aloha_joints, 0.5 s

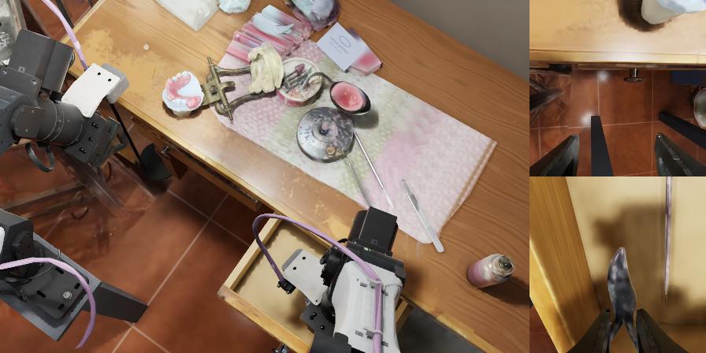R joints 13 96 39 -41 -1 -70, 189 -184 -14, -15 -2 -99, 98 -13 -14, 16. L joints 14 64 28 -35 15 9, 219 240 55, 36 -17 -92, 1 -98 19, 50. Camera 92 -133 887, 24 16 -96, 56 -83 0
[0.239, 1.123, 0.492, -0.613, 0.259, 0.156, 0.56, 0.225, 1.678, 0.675, -0.715, -0.016, -1.216, 0.18]

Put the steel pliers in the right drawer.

[0.239, 1.113, 0.497, -0.618, 0.259, 0.158, 0.56, 0.265, 1.792, 0.604, -0.500, -0.033, -1.266, 0.00]
